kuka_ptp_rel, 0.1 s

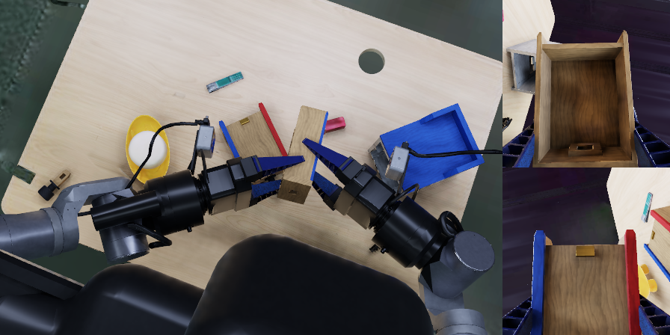R joints -10 -20 22 -71 -123 55 -108, 327 11 183, 40 91 -11, -21 -2 -98, 88. L joints -6 43 -56 -92 24 -29 -9, 296 19 189, 63 -77 -11, 21 3 98, 88. Camera 118 24 1226, 15 6 -99, 35 -94 0

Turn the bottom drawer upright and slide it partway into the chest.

R: GRIP(103.1)
L: GRIP(47.6)
